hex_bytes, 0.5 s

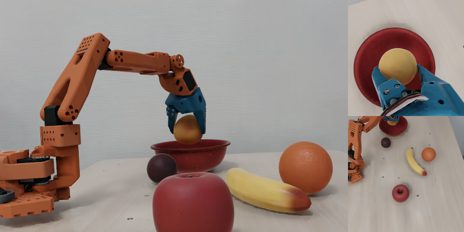R 37 55 734, 38 84 38, 84 -14 -52, 57. Camera 139, 0 3 100, 100 6 0

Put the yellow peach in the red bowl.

7747D493B8087FE7F9D8B
